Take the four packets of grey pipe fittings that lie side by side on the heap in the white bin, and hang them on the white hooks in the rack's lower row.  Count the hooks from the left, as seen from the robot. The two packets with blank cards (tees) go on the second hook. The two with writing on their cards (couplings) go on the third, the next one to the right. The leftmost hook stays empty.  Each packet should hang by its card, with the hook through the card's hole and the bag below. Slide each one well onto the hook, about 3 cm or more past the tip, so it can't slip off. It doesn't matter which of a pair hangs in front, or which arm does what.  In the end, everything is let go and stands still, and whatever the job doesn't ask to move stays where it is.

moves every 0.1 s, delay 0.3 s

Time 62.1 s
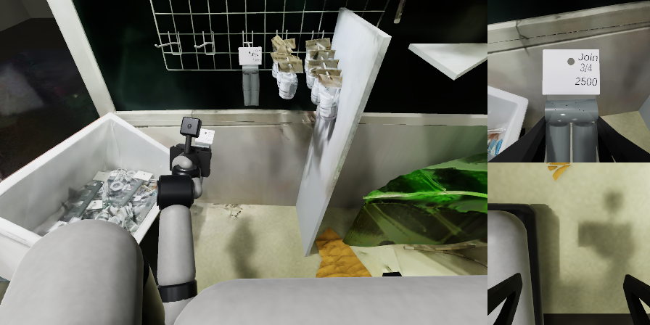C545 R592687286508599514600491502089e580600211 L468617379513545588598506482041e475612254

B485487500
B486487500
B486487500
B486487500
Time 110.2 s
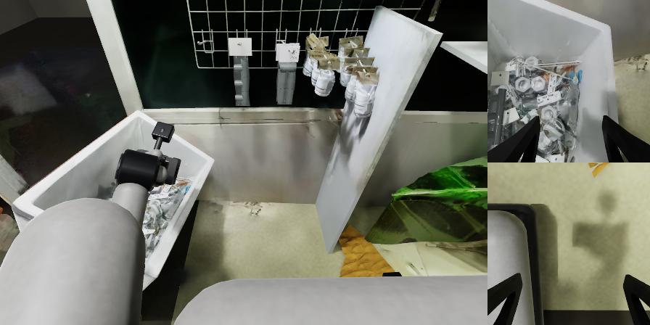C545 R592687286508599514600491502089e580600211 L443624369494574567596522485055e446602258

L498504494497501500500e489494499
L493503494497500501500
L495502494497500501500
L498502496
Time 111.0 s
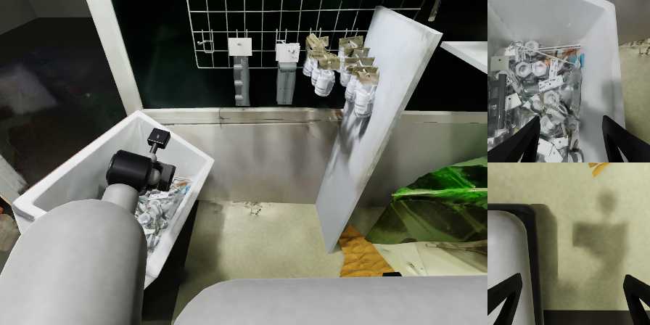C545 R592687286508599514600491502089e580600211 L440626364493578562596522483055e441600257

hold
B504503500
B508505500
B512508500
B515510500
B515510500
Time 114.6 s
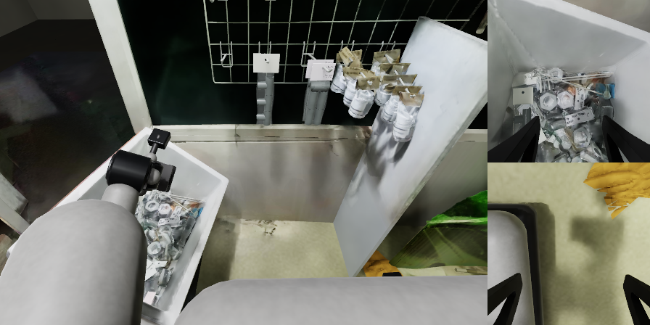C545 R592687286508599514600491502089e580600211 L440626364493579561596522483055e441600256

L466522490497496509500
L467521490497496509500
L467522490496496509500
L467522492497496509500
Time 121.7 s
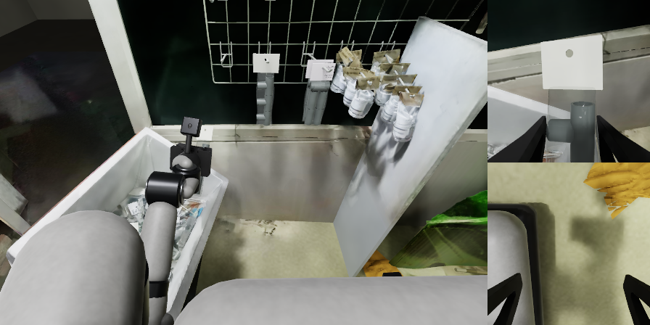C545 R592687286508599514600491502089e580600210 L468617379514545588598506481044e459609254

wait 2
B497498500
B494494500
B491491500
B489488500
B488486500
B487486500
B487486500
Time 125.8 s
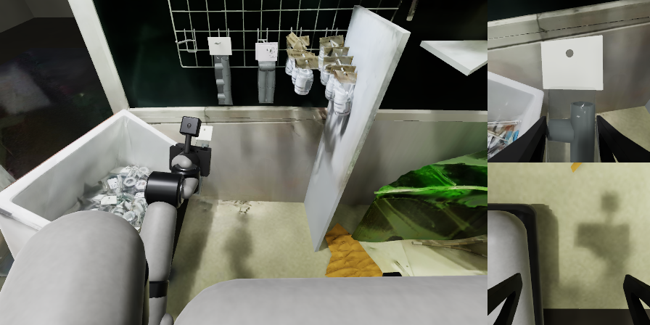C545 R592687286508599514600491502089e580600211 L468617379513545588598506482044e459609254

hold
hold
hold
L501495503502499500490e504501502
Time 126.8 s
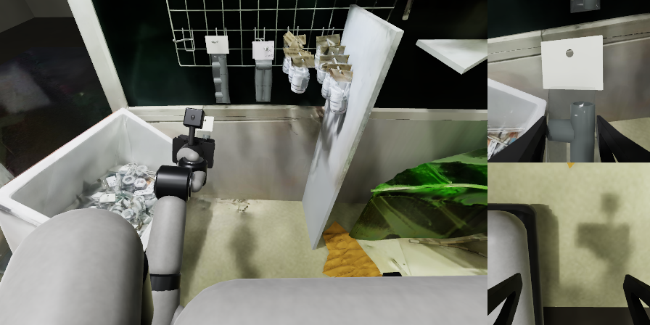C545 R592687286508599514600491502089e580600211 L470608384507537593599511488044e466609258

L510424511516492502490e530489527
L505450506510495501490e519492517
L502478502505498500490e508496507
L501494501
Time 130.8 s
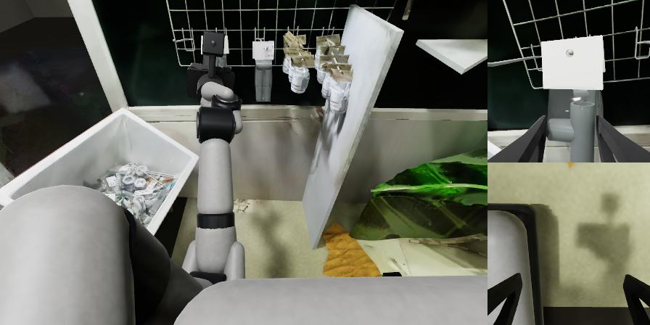C545 R592687286508599514600491502089e580600211 L478567402489504599598518510044e485603279

L502501502
L501501502
L501500502
hold
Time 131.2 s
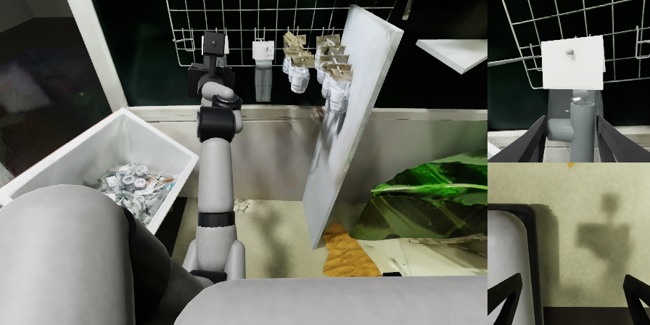C545 R592687286508599514600491502089e580600211 L478568403489504599598518510044e485602279

hold
hold
hold
L502502502
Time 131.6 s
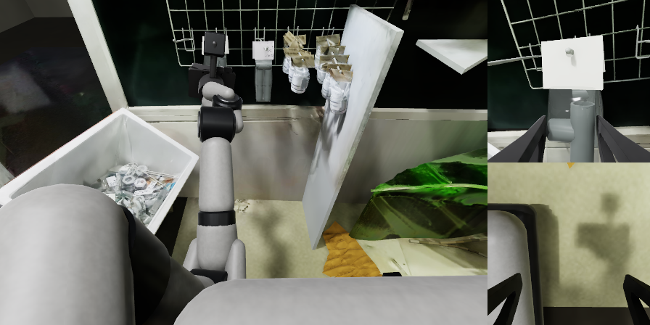C545 R592687286508599514600491502089e580600211 L478568404489504599598518510044e485602280

L503504503
L502505505
L502504506500500499490
L501505507
L501505508501499499490
L501505509502498499490
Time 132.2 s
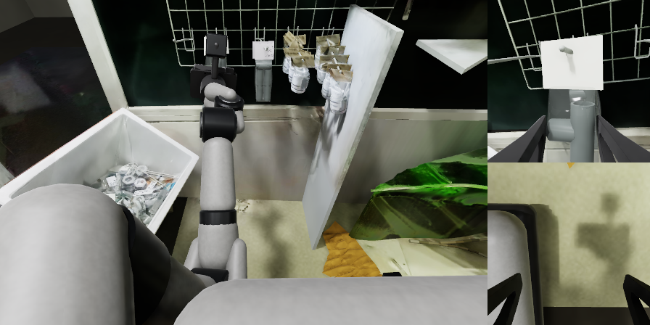C545 R592687286508599514600491502089e580600211 L479569405490504599598518510044e486602280

L501505509503499499490
L501506511505499499490
L501506514508497499490
L503506516510497498490e516493507
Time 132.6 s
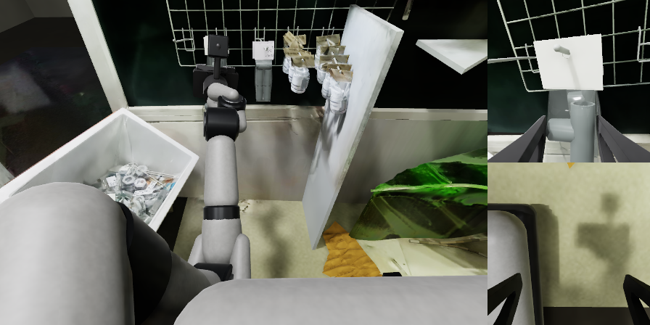C545 R592687286508599514600491502089e580600211 L480570408488501599598516511044e488601282

L502507515509498497490e517492508
L502506513507498498490
L501505507503498499490
L501505506502499500490
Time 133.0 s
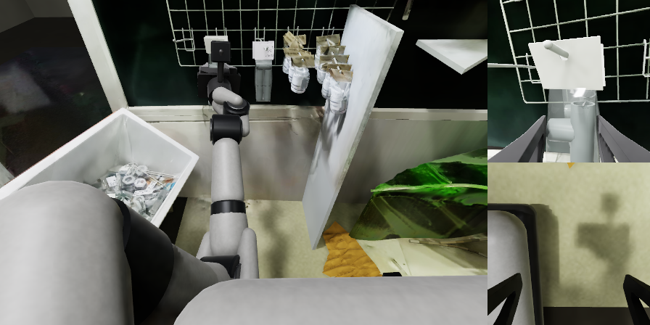C545 R592687286508599514600491502089e580600211 L480571414485488598598512516044e491599284

L501503507504499500490
L500504508504499500490e509493507
L501504507503499500490e510492507
L502504507503499499490
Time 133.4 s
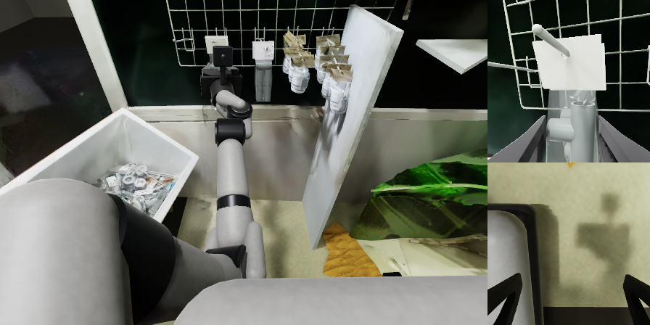C545 R592687286508599514600491502089e580600211 L480572418483481597598510519044e493596287

L502505507503499500490
L501504504
L500503501
L500502500
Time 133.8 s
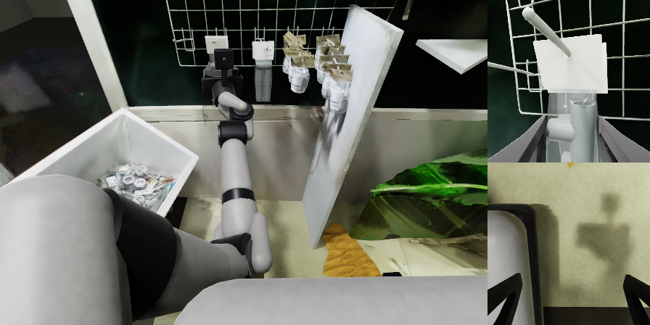C545 R592687286508599514600491502089e580600211 L480572420481475595597507522044e495594290

L500502500
L500502500
L500502500
L500502500
L500502500
L500501500499500500514
L500501500499500500513
L501501501500501500512
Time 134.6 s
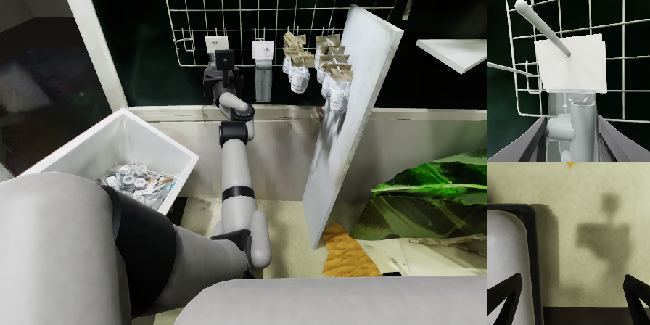C545 R592687286508599514600491502089e580600211 L481572421480474595597507522044e495593291

hold
hold
hold
hold
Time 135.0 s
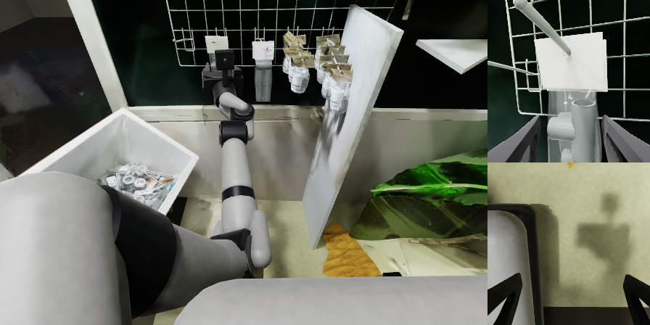C545 R592687286508599514600491502089e580600211 L480573421480475595597507522054e495593291

L503501485
L506501470
L509504466
L504510478
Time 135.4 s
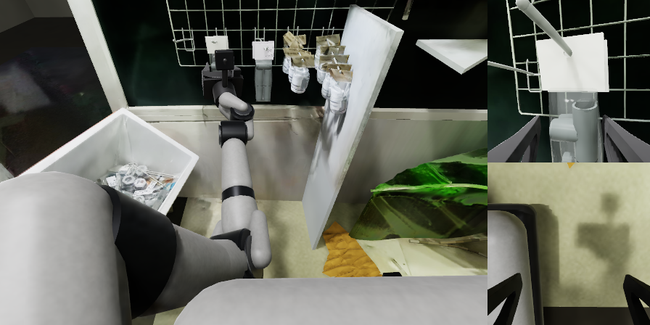C545 R592687286508599514600491502089e580600211 L480572420480474595597507523054e496594289

L503509482
L506503482e509507482
L506499483e511506483
L504504487
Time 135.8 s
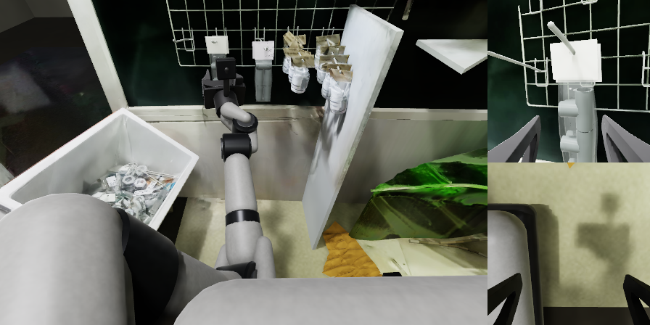C545 R592687286508599514600491502089e580600211 L482573410479475595597506523054e498600280

L505502489
L505500491
L503501492
L503502492
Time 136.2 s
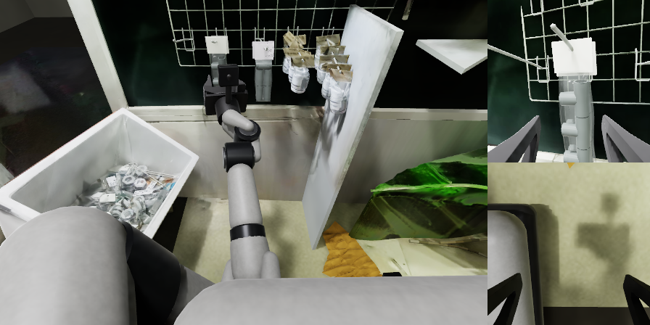C545 R592687286508599514600491502089e580600211 L483574404480475595597507522054e500602274

L504501495
L503500498e505499498
Le505499499
hold
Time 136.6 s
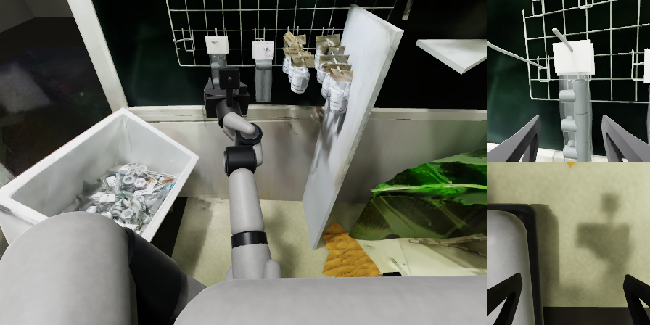C545 R592687286508599514600491502089e580600211 L484574401480475595597506522054e500603272

L502498500
L502498500
L502498500
L501498500
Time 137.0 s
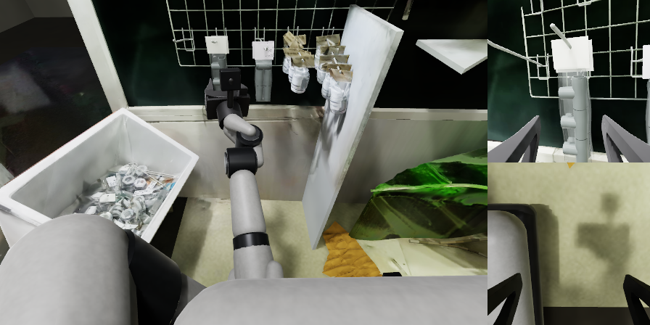C545 R592687286508599514600491502089e580600211 L484575401480475595597507522054e501603271

L501500500
hold
hold
hold
hold
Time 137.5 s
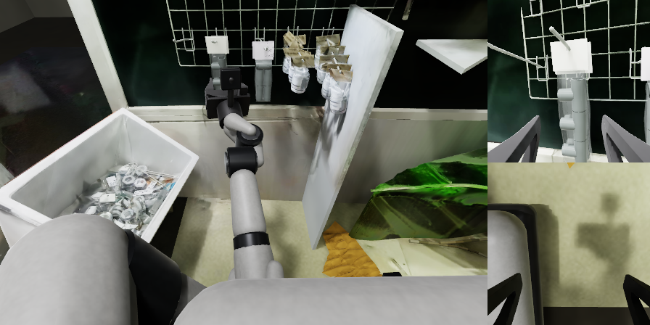C545 R592687286508599514600491502089e580600211 L485574401481475595597507522054e501603271

hold
hold
hold
hold
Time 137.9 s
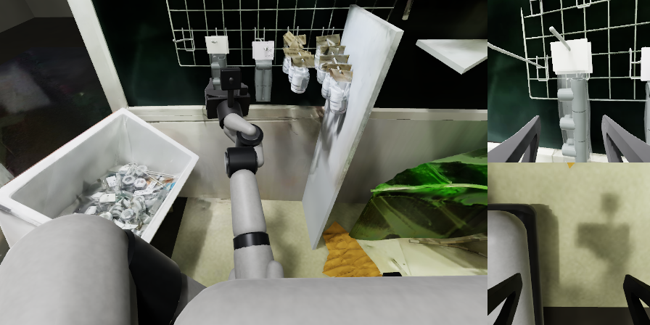C545 R592687286508599514600491502089e580600211 L485574401481475595597507522054e501603271

hold
hold
hold
hold
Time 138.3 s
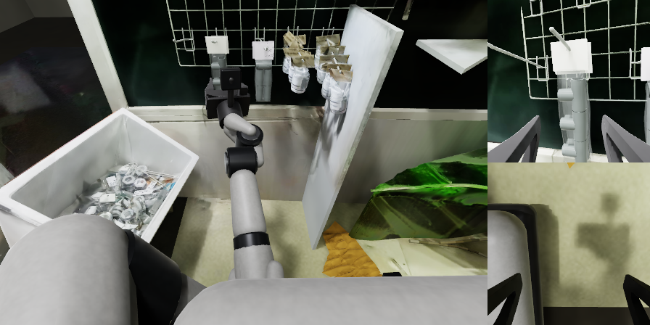C545 R592687286508599514600491502089e580600211 L485574401481475595597507522054e501603271

done
